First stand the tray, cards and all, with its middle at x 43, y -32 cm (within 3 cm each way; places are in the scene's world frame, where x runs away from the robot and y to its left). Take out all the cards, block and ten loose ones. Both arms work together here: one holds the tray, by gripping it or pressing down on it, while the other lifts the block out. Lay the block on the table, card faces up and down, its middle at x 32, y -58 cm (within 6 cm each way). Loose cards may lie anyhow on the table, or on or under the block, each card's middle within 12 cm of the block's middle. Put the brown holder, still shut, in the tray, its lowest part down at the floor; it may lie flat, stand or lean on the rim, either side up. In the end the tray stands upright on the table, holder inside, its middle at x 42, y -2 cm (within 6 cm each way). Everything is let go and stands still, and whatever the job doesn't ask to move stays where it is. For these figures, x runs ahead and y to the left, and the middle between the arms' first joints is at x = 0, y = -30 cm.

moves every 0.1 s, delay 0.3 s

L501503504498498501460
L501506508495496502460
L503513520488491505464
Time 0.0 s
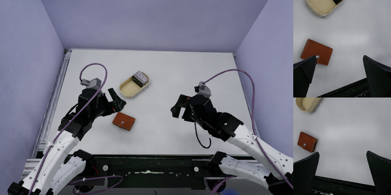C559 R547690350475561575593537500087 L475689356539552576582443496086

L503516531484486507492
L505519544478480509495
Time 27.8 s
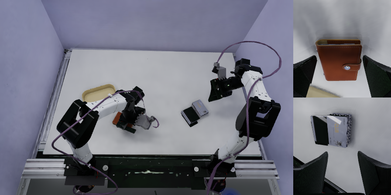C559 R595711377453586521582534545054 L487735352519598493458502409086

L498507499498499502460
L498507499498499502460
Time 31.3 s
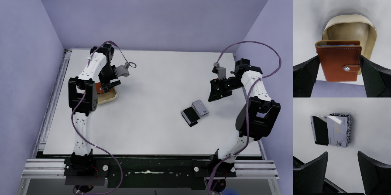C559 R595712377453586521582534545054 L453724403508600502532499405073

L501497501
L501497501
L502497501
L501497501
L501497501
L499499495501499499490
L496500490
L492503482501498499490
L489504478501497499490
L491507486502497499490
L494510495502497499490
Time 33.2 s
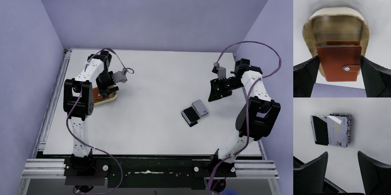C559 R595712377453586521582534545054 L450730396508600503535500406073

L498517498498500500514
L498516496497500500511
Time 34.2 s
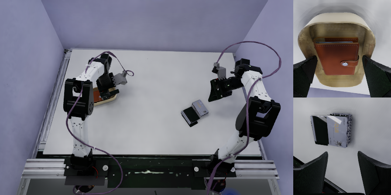C559 R595712377453586521582534545054 L449734396509600504535501406084

hold
hold
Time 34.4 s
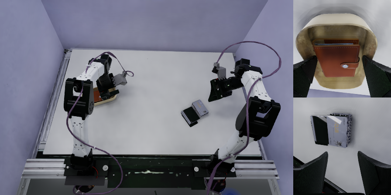C559 R595712377453586521582534545054 L449735396508600503535500406083

L500494500
L500489501
L499473504
L498457509
L493442501
L489435489
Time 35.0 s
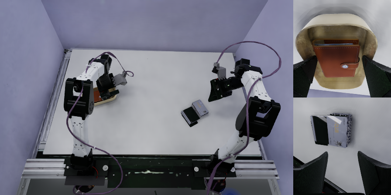C559 R595712377453586521582534545054 L449735396508600503535500406083

L486442469
L484441456
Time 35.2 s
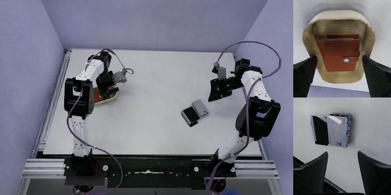C559 R595712377453586521582534545054 L449727399509599505535502406083

L488444461
L492454467
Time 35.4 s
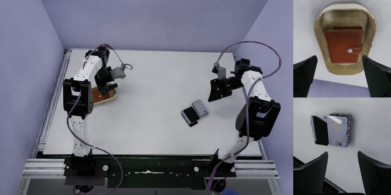C559 R595712377453586521582534545054 L447724398508600504536500407083

L496471479
L499485486
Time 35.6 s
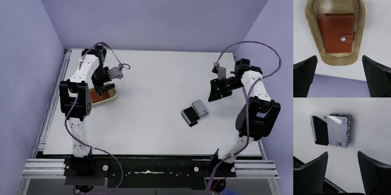C559 R595712377453586521582534545054 L444715392508600503536499407083

L500490490
L500489492
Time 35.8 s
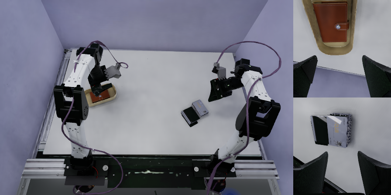C559 R595712377453586521582534545054 L443710389508600504536501407083

L500489493
L500489493
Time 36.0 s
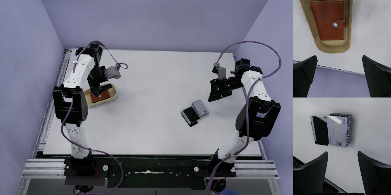C559 R595712377453586521582534545054 L443710388508600503535500406083

L500490494
L500490496
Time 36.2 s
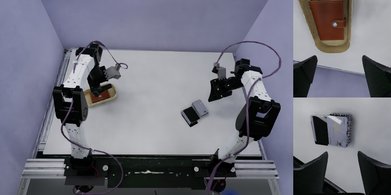C559 R595712377453586521582534545054 L443710388508600503535500406083

L501492498
L501496500
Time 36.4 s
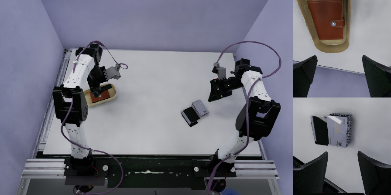C559 R595712377453586521582534545054 L443710387508600502535499406083

hold
L501501502
